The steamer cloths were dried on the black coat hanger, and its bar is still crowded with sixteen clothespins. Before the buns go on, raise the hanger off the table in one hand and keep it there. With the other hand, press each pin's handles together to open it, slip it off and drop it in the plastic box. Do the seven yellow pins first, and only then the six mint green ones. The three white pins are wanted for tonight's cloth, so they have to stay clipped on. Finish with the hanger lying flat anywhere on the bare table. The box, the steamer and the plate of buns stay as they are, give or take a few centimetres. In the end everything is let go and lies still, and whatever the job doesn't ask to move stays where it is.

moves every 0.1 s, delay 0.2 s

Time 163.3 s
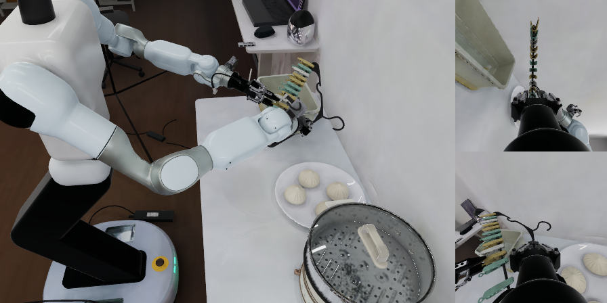C543 R585698500558550565555535424005e470658396 L553690515586524455507407463036e403658576

L499500500500500500481
L498500500500500500488
L487497507500500500488
L477493513500500500488
L471493518
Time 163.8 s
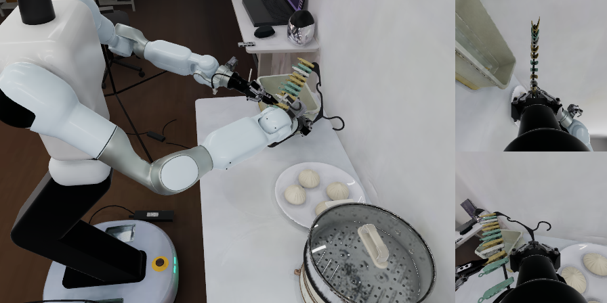C543 R585698500558550565555535424005e470658396 L552690515586525455508407463013e402657577

L468493517
L472496516e473484512
L476500520e476485509
L478503526
L483505526
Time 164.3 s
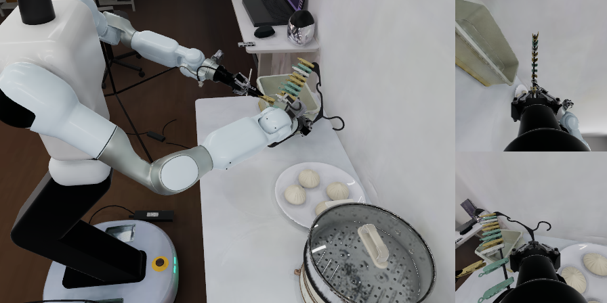C543 R585698500558550565555535424005e470658396 L539687524586525455507407463013e390649584

L499506526
L512506530
L518503533
L522503530
L526504528
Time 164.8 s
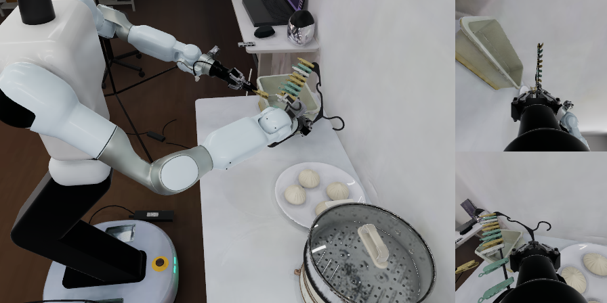C543 R585698500558550565555535424005e470658396 L536690536585525454507407463013e387644587

L525505527
L528505524
L531507521
L530506518
L530507516500499500514
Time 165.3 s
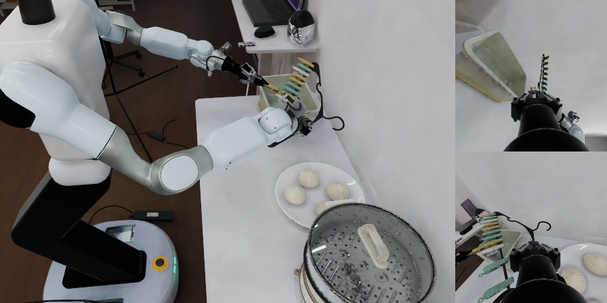C543 R585698500558550565555535424005e470658396 L549692548585525454507407463013e396649583

L530507514500499500510
L520505510500499500540
L508502506500499500540
L502502503500499501530e503492505
L501501500500500501512e503491506
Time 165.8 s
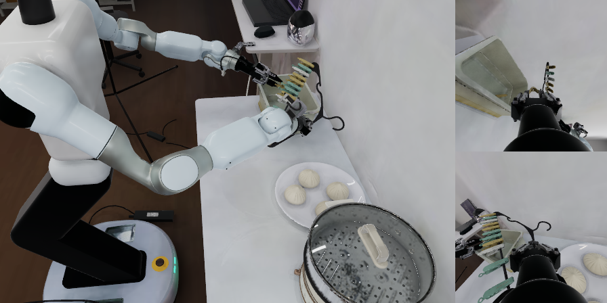C543 R585698500558550565555535424005e470658396 L561694554586524455507407463043e408653579

hold
hold
L491498491
L482494479
L482492476e483490510
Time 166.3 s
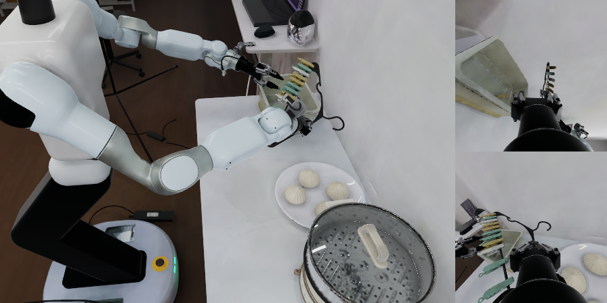C543 R585698500558550565555535424005e470658396 L561694554586525455508407463063e408651580

L484491473500501499479e486491509
L484493471501500500479
L483494468500501501485
L486493474
L493484473
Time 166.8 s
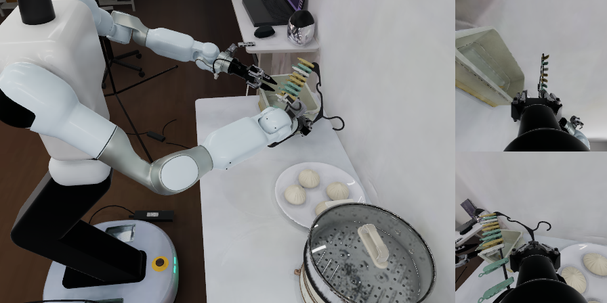C543 R585698500558550565555535424005e470658396 L553691542586525456508408463045e401648583

L497477467
L499481476
L499491490e499503498
hold
hold
